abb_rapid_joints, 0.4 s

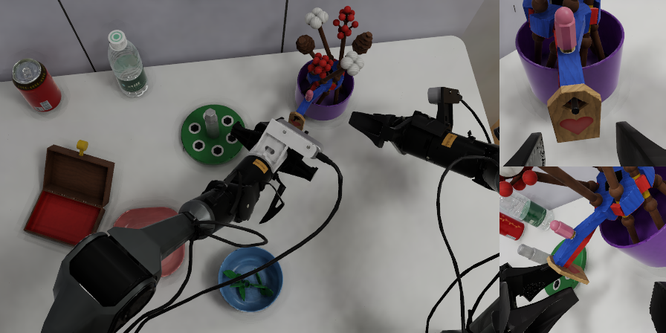R joints -21 106 -47 -85 -62 90, 400 -249 158, 61 70 -36, 25 -61 -76, 85. L joints -48 130 -81 -28 -19 25, 423 -124 95, 68 -56 -48, -64 -77 -1, 46. Camera 17 -1 1018, 35 -4 -94, -12 -99 0
T_ROB_R: MoveAbsJ [-20.5,106.5,-47.0,-84.7,-61.7,89.7], vmax, fine, tool0;
T_ROB_R: g_MoveTo 84.9;
T_ROB_L: MoveAbsJ [-48.2,130.4,-80.6,-28.3,-18.7,24.9], vmax, fine, tool0;
T_ROB_L: g_MoveTo 45.9;

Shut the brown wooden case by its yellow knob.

T_ROB_R: g_MoveTo 84.8;
T_ROB_L: MoveAbsJ [-48.0,123.8,-72.4,-28.1,-19.7,24.4], vmax, fine, tool0;
T_ROB_L: g_MoveTo 45.5;
